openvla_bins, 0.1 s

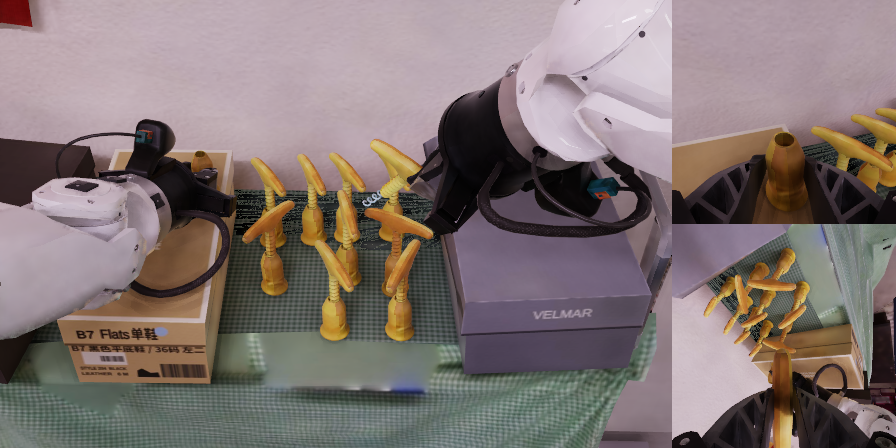R 65 -41 658, -42 22 88, -49 76 -42, 13. L -151 -57 919, 27 -31 91, 96 20 -21, 29. Camera 728, -2 -72 -70

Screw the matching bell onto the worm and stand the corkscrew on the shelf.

128 128 127 123 130 138 0 128 124 124 128 128 128 1
